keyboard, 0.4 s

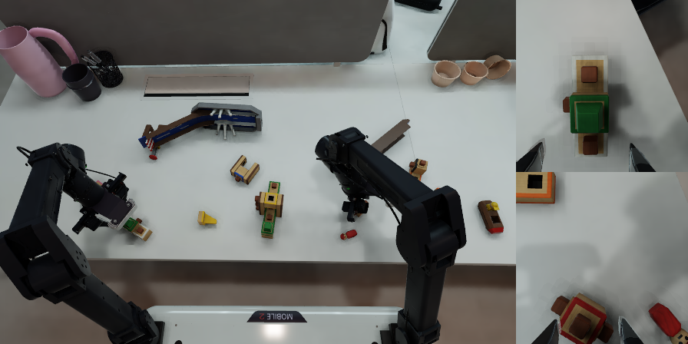R 247 796 309, 45 88 -18, -34 -2 -94, 41. L -395 777 279, 22 97 -14, -51 -1 -86, 55. Camera 865, -4 89 46, 100 4 0

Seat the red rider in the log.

R> a46 f5 s31 k1 q15 l6
